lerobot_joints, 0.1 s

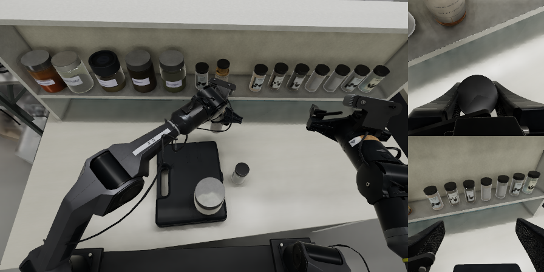R joints -16 52 -40 -3 17 4, 300 -369 307, 89 -21 -40, -23 -97 -1, 99. L joints -47 138 -128 14 58 -27, 429 -108 136, 47 -20 -86, -41 -91 -1, 42. Camera 14 -21 694, 51 -5 -86, -5 -100 3
{"right_j1.pos": -16.0, "right_j2.pos": 52.0, "right_j3.pos": -40.1, "right_j4.pos": -3.2, "right_j5.pos": 17.2, "right_j6.pos": 3.5, "right_grip.pos": 99, "left_j1.pos": -47.5, "left_j2.pos": 137.6, "left_j3.pos": -128.2, "left_j4.pos": 13.7, "left_j5.pos": 57.6, "left_j6.pos": -27.3, "left_grip.pos": 42}

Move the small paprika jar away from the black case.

{"right_j1.pos": -16.0, "right_j2.pos": 52.0, "right_j3.pos": -40.1, "right_j4.pos": -3.2, "right_j5.pos": 17.2, "right_j6.pos": 3.5, "right_grip.pos": 100, "left_j1.pos": -47.4, "left_j2.pos": 140.8, "left_j3.pos": -133.3, "left_j4.pos": 5.2, "left_j5.pos": 55.0, "left_j6.pos": -11.9, "left_grip.pos": 0}
